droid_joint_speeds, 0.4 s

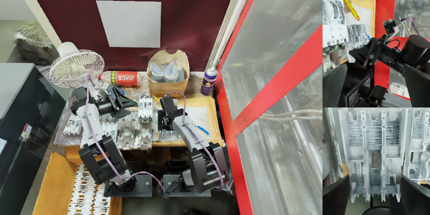R joints 19 82 51 -38 6 18, 269 -54 74, 38 2 -93, 1 -100 -2, 73. L joints 29 89 71 -60 68 0, 302 131 229, 52 -77 -36, 2 -41 91, 87. Camera -81 9 921, 49 -2 -87, 0 -100 2

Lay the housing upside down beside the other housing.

[0.00, 0.06, -0.09, 0.14, 0.01, 0.00, 0.63, 0.00, 0.00, 0.00, 0.00, 0.00, 0.00, 0.00]
